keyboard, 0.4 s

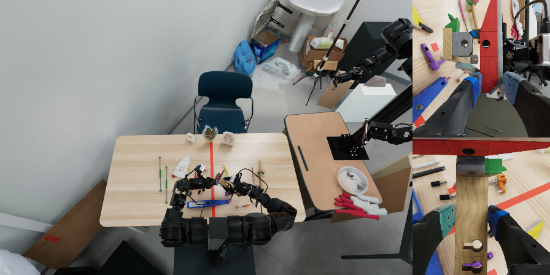R 102 1194 391, -83 37 41, 44 0 90, 32. L 64 1128 367, 87 44 22, 48 -84 -24, 23. Camera 1329, 1 87 50, 100 -1 0

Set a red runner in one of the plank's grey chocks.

R> x32 L> a1 w1 l1 x23
